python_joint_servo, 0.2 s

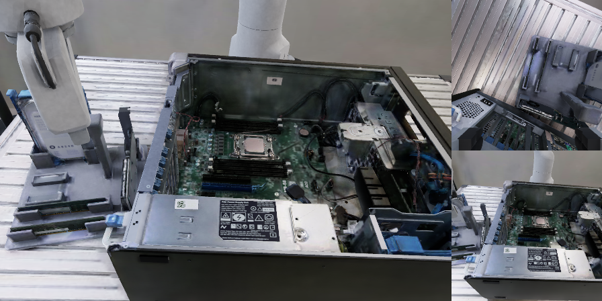R joints 4 9 -2 -127 7 137 73, 544 31 226, 0 7 -100, -51 -86 -6, 78. Camera 697 333 458, -62 -36 -70, -55 83 6
arm.servo_j([0.078, 0.164, -0.037, -2.223, 0.117, 2.390, 1.276])
arm.gripper.move(0.078)

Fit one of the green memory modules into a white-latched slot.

arm.servo_j([0.093, 0.263, -0.081, -2.087, 0.048, 2.346, 1.488])
